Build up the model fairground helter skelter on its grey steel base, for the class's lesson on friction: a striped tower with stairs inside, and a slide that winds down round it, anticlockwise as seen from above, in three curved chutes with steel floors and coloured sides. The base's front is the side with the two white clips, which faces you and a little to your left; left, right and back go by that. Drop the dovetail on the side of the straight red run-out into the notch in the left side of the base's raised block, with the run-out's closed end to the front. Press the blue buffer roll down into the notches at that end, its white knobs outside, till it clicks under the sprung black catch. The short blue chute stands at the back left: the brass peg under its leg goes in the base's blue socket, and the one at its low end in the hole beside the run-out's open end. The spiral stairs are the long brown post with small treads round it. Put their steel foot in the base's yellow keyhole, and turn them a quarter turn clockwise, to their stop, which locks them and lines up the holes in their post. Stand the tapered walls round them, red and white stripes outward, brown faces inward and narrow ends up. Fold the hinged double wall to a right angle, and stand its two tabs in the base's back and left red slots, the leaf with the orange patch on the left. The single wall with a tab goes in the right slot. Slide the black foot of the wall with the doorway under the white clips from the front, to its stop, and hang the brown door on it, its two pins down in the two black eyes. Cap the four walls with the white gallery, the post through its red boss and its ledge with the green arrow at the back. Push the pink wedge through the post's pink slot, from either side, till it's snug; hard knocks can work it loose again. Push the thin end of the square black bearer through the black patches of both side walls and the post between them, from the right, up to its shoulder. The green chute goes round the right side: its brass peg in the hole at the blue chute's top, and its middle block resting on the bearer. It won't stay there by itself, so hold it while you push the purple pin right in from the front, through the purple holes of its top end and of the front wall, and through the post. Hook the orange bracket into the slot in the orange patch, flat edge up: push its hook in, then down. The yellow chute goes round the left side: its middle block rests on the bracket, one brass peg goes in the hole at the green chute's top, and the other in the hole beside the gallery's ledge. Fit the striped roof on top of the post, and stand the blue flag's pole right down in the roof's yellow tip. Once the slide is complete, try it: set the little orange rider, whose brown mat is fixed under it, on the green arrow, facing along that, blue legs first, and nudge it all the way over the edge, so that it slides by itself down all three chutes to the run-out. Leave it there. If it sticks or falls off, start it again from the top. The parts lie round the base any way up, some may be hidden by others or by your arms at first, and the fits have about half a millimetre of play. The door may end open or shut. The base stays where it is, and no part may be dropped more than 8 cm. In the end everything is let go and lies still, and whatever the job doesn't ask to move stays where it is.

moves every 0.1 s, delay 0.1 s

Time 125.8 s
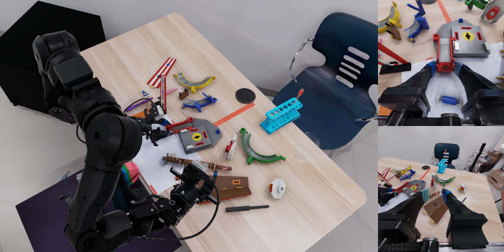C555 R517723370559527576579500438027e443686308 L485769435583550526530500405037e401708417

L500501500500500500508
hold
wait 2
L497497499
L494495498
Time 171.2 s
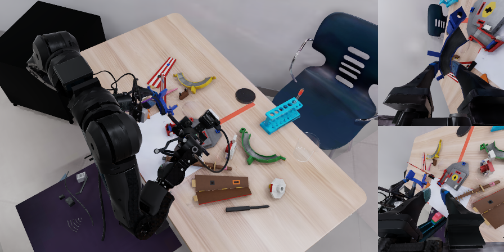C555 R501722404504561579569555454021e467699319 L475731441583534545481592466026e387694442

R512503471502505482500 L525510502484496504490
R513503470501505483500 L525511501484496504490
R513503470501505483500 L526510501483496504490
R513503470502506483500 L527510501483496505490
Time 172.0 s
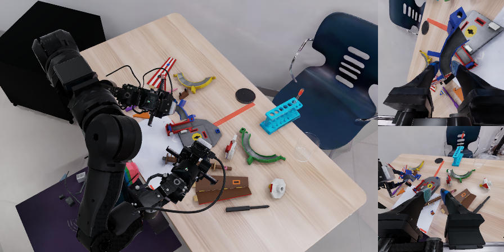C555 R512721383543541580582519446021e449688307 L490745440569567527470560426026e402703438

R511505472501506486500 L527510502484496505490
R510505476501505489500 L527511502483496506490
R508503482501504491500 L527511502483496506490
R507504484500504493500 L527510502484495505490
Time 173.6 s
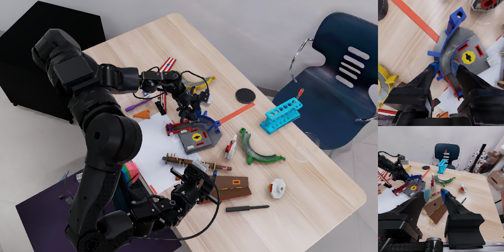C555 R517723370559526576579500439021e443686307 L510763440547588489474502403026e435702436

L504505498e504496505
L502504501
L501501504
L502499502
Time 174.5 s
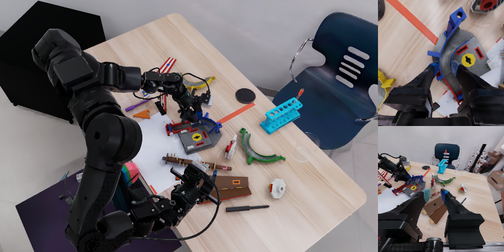C555 R517723370559526576579500439021e443686307 L512764439548587488474501403026e437701437

hold
hold
L501499501
L502499501
L502499500
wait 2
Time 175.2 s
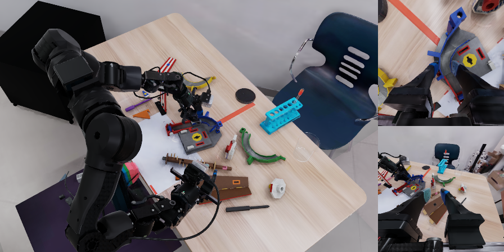C555 R517723370559526576579500439021e443686307 L512764440548587489474502403026e437700437

hold
L500500499499500499490
L500500498
hold
hold
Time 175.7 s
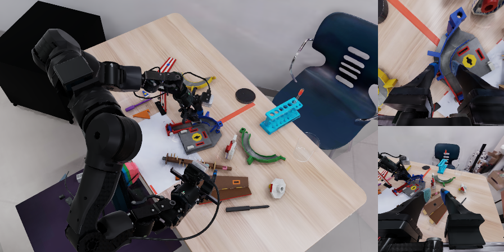C555 R517723370559526576579500439021e443686307 L512764440549587488474501403026e437700437

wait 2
L499501499
L499503498
L499504498
L499504500
L500504500
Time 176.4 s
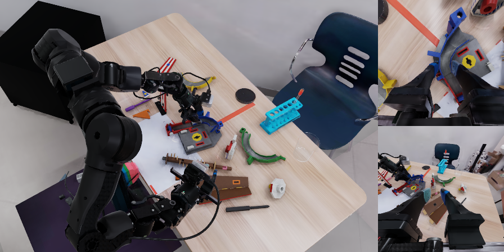C555 R517723370559526576579500439021e443686307 L513764440549586488475501403026e437700437

L501504499
L500505499
L500504500
L501503500
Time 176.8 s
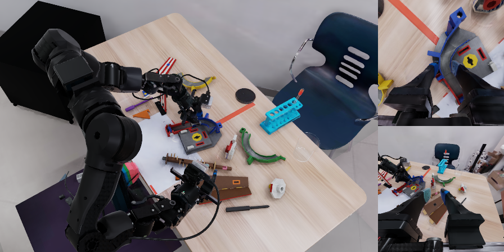C555 R517723370559526576579500439021e443686307 L512766440549586488475500403026e438700436

L501503500
L501502501e503496505
L500502501e502496506
L500500500
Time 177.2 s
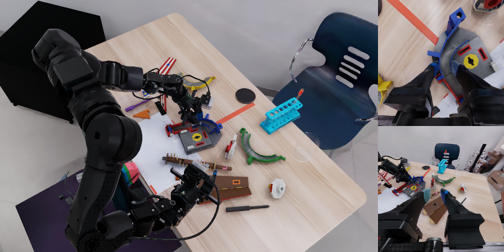C555 R517723370559526576579500439021e443686307 L512767440549586487474500403026e438700437

L500500500
hold
hold
hold
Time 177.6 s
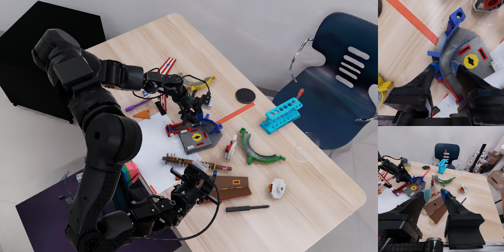C555 R517723370559526576579500439021e443686307 L512767440549586487474501403026e439699438

L500501500500500500514
L500501500499500500510
L500500500500500500508
hold
hold
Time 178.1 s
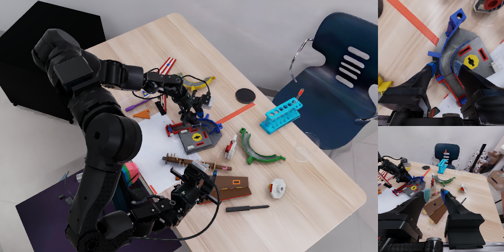C555 R517723370559526576579500439021e443686307 L513767440550586488474501403035e439699438

hold
L497498501
L496494502
L493488503
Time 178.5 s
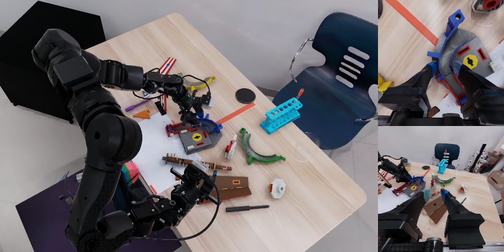C555 R517723370559526576579500439021e443686307 L513766439549586487474501404035e438699438

L488484505
L485481502
L484481498
L484489484499498500500
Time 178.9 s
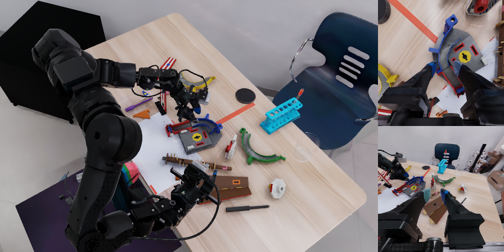C555 R517723370559526576579500439021e443686307 L509759439549586487473501404035e431701440

L485497472499497500500
L486502464
L486502462499499501500
L487500460498498501500
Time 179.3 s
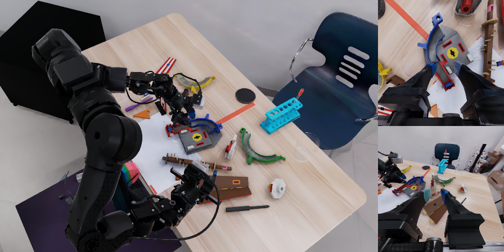C555 R517723370559526576579500439021e443686307 L504757431550586489477501403035e425704438

L488500459
L488500459498499500500
L487500459498498500500
L487499459
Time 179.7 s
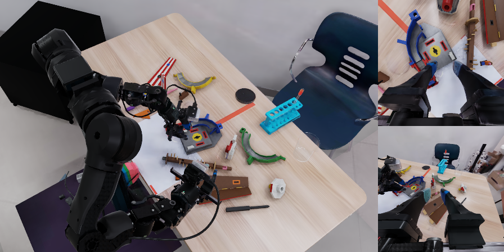C555 R517723370559526576579500439021e443686307 L500757417550586491481501402035e421707433

L492500473
L494500478498499500500
L494500481
L493500477
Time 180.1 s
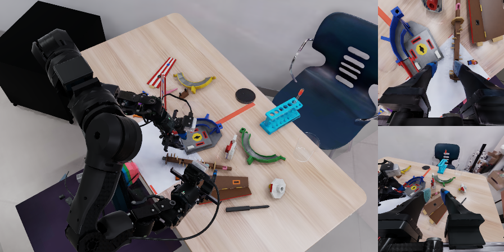C555 R517723370559526576579500439021e443686307 L497756408550586491482500402035e419708428

L495500482499500501500
L498502488
L501504490
L501505491
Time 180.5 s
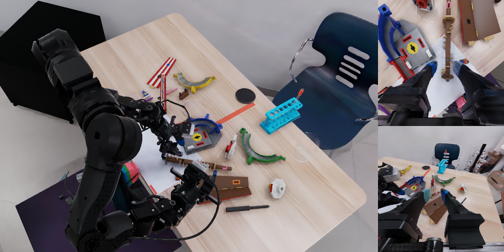C555 R517723370559526576579500439021e443686307 L495757402550586490482499402035e419709425

L501505493499499500500e504499501
L502505495e506499503
L504506499
L507505503
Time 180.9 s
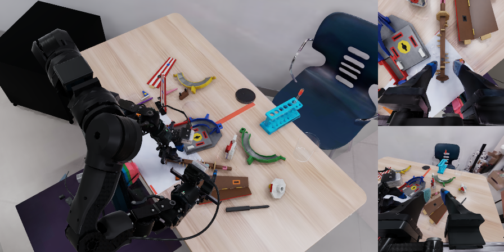C555 R517723370559526576579500439021e443686307 L495759398548587489483497402035e419709425

L505503501
L504500499
L503498499
L503498499
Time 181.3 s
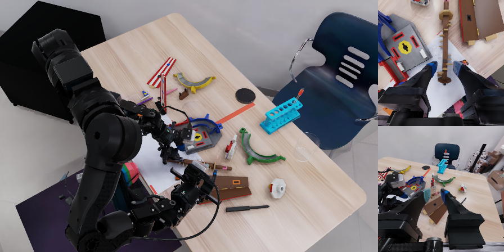C555 R517723370559526576579500439021e443686307 L496761400548587490484498401035e421709425

L503498499
L503498499
L502499500
hold
